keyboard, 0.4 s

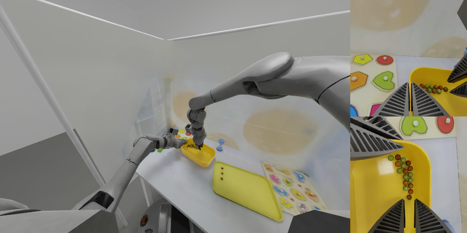R 190 547 549, 24 94 25, 64 -34 69, 19. L 88 539 604, 66 49 57, 71 -17 -68, 4. Base. Camera 592, 0 46 89, 100 0 0

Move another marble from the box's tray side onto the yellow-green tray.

R> f7 w2 x1 L> x4
